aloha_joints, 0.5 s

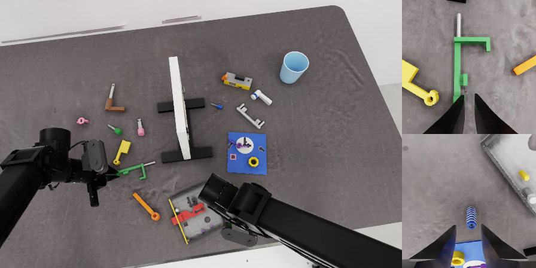R joints 50 94 58 -50 15 -106, 221 -110 47, 23 -12 -97, 42 91 -1, 26. L joints -1 105 67 -49 28 80, 329 220 41, 4 -47 -88, -99 -14 3, 12. Camera 149 -6 747, 35 -4 -94, -14 -99 -1
[-0.026, 1.832, 1.167, -0.850, 0.489, 1.404, 0.13, 0.879, 1.640, 1.016, -0.877, 0.267, -1.842, 0.29]

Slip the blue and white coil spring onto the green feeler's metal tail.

[-0.028, 1.829, 1.170, -0.836, 0.523, 1.401, 0.13, 0.882, 1.637, 1.018, -0.874, 0.263, -1.841, 0.30]
